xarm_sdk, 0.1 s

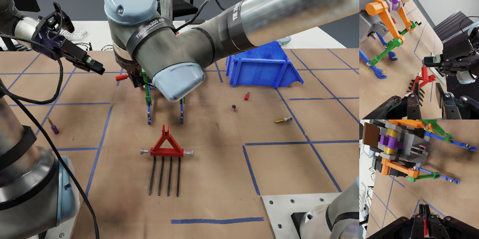R 402 104 235, 61 16 -77, -71 -31 -63, 6. L 410 197 249, -27 -88 -39, -61 -16 77, 30. Camera -127 -1 562, 71 -5 -70, -5 -100 1
right.set_servo_cartesian([401.7, 103.9, 235.3, -140.9, -4.3, -70.1])
right.set_gripper_position(58)
left.set_servo_cartesian([409.8, 196.8, 248.9, 116.9, -29.8, -31.2])
left.set_gripper_position(292)

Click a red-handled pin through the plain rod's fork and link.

right.set_gripper_position(0)
left.set_servo_cartesian([404.8, 175.7, 239.9, 117.0, -29.8, -30.6])
left.set_gripper_position(290)
